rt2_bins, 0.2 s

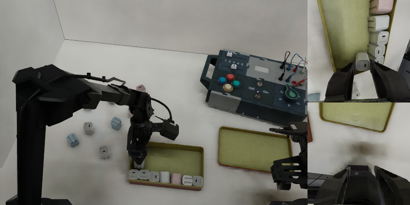R 105 -297 143, 0 0 -100, 1 -100 0, 52. L 223 91 43, -39 4 -92, -92 10 39, 29. Camera -110 44 820, 57 0 -82, 0 -100 0

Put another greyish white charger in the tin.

0 128 128 128 128 128 128 57 128 128 128 128 128 128 198
